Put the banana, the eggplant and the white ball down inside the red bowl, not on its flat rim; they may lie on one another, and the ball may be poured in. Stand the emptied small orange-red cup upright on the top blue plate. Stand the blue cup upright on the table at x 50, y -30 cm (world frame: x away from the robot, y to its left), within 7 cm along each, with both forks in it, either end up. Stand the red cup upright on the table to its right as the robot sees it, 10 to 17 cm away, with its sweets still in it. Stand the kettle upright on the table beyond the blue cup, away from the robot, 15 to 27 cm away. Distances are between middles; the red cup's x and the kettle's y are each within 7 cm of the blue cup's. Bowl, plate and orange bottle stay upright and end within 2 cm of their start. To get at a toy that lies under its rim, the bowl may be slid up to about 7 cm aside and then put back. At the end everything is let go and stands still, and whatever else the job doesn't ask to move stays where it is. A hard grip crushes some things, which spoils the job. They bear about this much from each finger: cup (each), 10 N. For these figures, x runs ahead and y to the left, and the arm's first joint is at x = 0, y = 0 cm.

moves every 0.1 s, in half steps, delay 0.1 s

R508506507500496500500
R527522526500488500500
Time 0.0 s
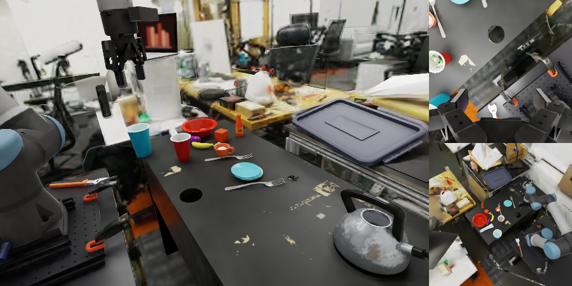C525 R447522406499600500478500403085

R553550555500474500500
R577584594500458500500
R594622635500442500500
R594660674500430500500
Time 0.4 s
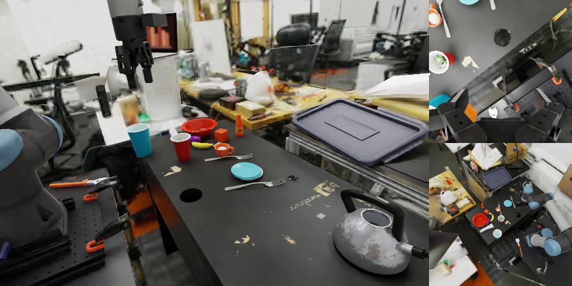C525 R454529414499600500489500401085

R570636645500442500500
R552660666500438500500
R530680679500436500500
R516648643500448500500
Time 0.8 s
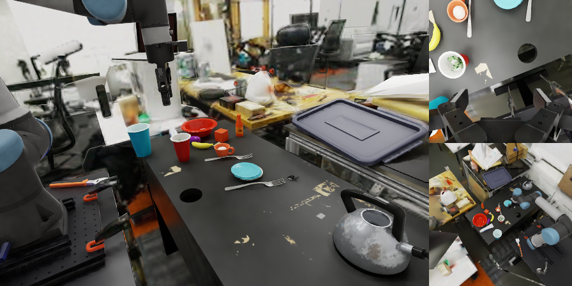C525 R463546433500600500516500401085

R499664653500446500500
R481666647500446500500
R469662638498450501500
R467636611498458501500
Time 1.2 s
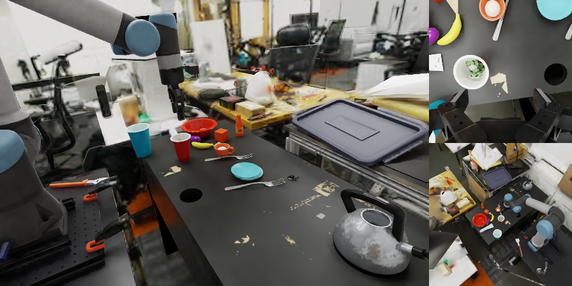C525 R464563450501600500535500406085

R472596576498472501500
R479560544498482501500
R485534522498490501500
R491520508
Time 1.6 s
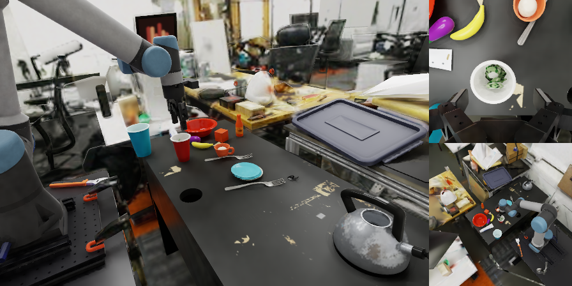C525 R461576461501600500548500412085

R492512502
R495508499
R495506499
R496504498
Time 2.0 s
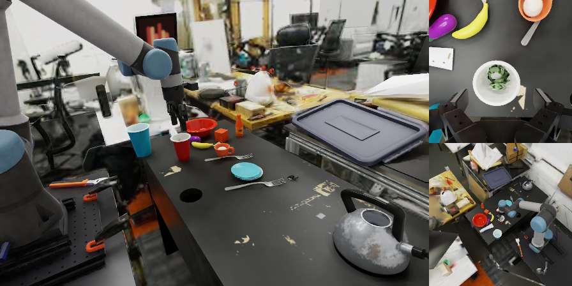C525 R461577462500600500549500413085

hold
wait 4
R500508504
R500516512
R500526512
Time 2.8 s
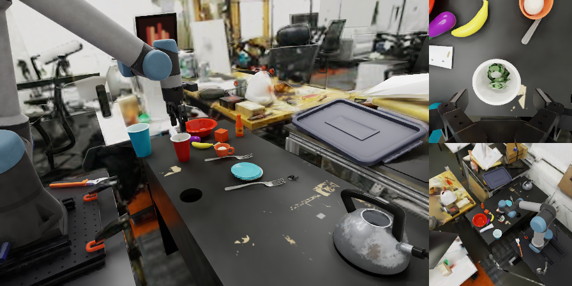C525 R460578462500600499550499413085

R500534512
R499538510
R500542507
R500544504
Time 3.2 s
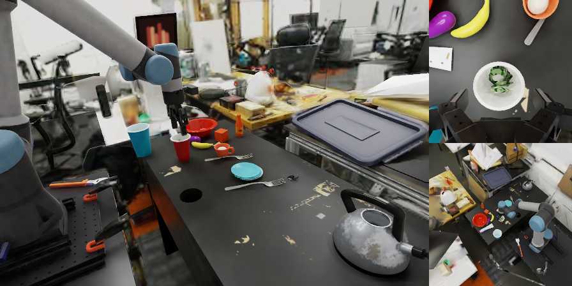C525 R460582463500600499550499413085

R499548503
R499548503
R499550503
R499550503
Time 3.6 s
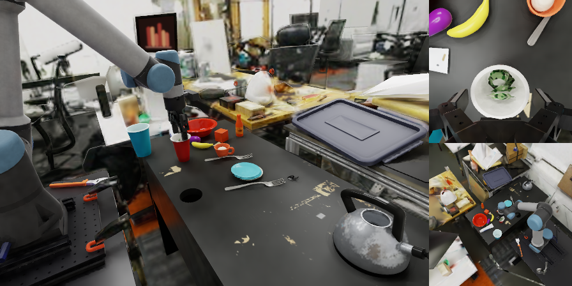C525 R460588463500600499550499413085

R501550502
R500544500
R500536500
R500528500
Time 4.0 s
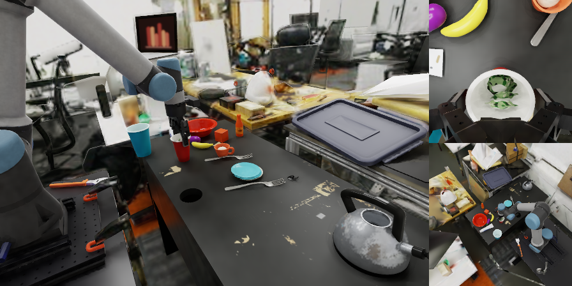C525 R460593463500600499550499413085

R500520500500502500486
R501514502500502500486
R501510502500502500486
R501506502
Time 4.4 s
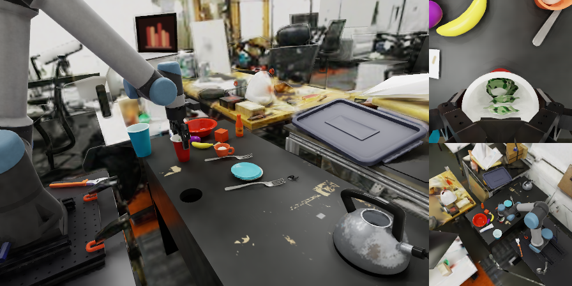C525 R460595463500600499549499413081

R501504502502500499495
hold
R500480500
R500460500
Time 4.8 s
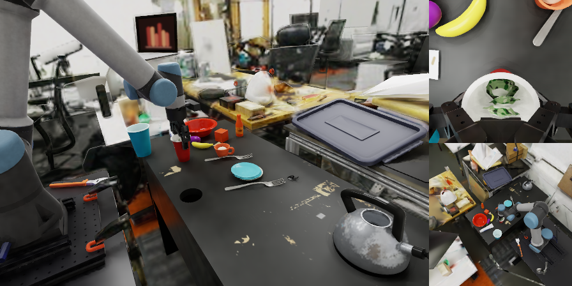C525 R460596463500600500549500413071

R500430500501516502500
R500406500500532500500
R503418501500532500500
R503438501500526500500
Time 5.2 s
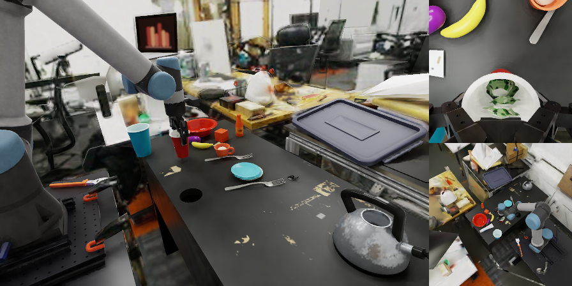C525 R460588463500600500543500410071

R504460502500516500500
R504476502502508499500
R504484502
R504488502
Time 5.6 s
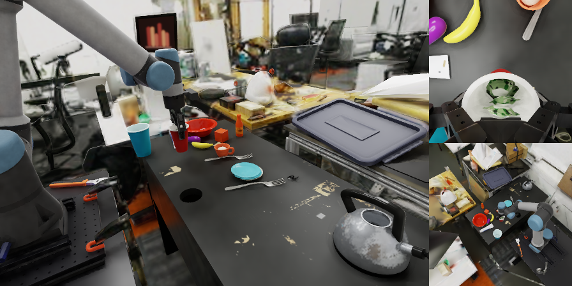C525 R460585463500600500537500407071

R504492502
R503494501
hold
hold
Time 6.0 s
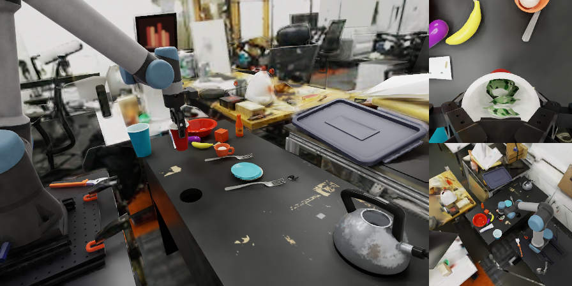C525 R460583463500600500536500407071

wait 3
R510502494
R544502477498502501500
R596502449498506501500
R653504409498510501500
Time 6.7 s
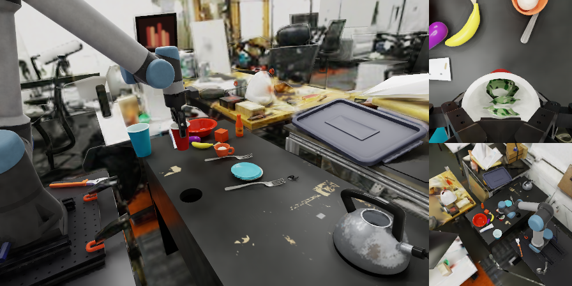C525 R463583462500600500536500407071

R708504361498514501500
R676506377500512500500
R704506334500516500500
R725508282500518500500
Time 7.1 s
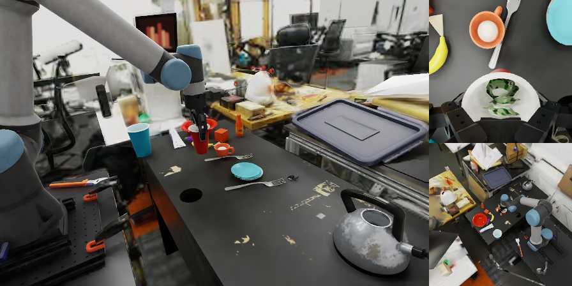C525 R485583448500600500531500405071

R682508316498514501500
R701510259498516501500
R643510316499512503500
R659512256499516503500
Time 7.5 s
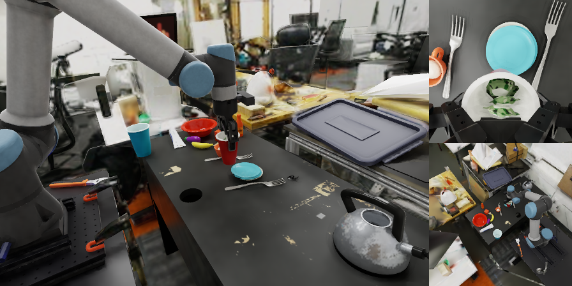C525 R510583423501600500525500403071

R614512309501512502500
R627514244500516500500
R593512301500512500500
R597514241500514500500
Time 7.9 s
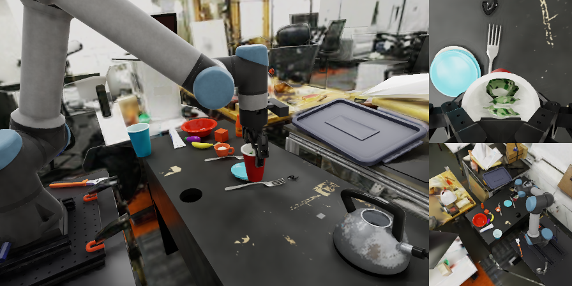C525 R524584400500600500520500402071

R568512299501510502500
R569514248501512502500
R559516219501514502500
R543514270499512503500
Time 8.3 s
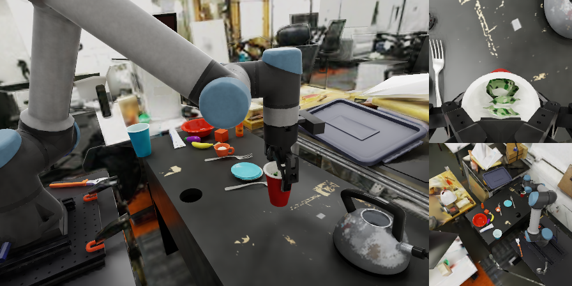C525 R534585373501600500515500401071

R530516263498512501500
R517516289498510501500
R508514327500508500500
R503512378
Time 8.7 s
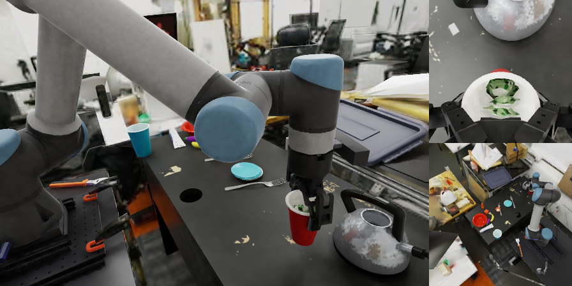C525 R539586344500600500510500400071

R500510424
R499508462
R499508482
R498506492
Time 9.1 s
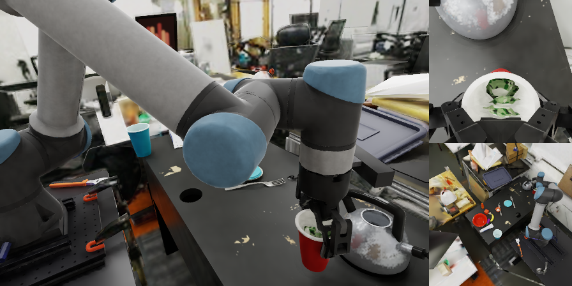C525 R539586332501600500508500400071

R498506497
R499506498
R500504500
hold
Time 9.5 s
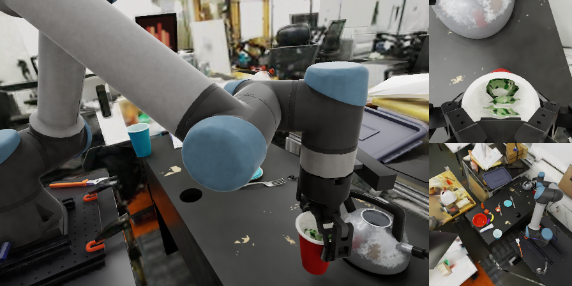C525 R539587331501600500508500400071

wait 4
R501512502
R501524502
R501536502
R498544501
